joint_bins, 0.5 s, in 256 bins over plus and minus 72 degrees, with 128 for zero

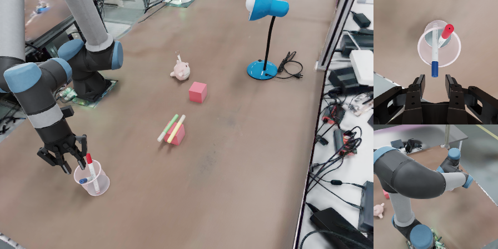R joints -246 -83 120 -146 -83 162, 365 -426 171, 24 -25 -94, 74 68 0, 33. Camera 882 -603 762, -34 56 -76, 90 42 -11

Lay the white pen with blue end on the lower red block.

129 139 130 112 127 130 100
